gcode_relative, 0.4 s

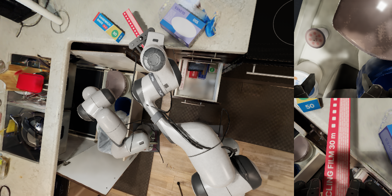R 524 71 1014, 33 22 -92, 52 -86 -1, 44. L 230 658 396, -25 0 -97, 33 -94 -9, 88. Camera 302 -92 1775, -1 24 -97, -2 -97 -24

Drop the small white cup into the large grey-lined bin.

T1 G91 G1 X43.8 Y10.4 Z-9.9 A0.2 B-0.9 C0.5 S4.4
T2 G91 G1 X-12.4 Y18.1 Z-16.9 A-0.3 B0.5 C4.4 S88.4
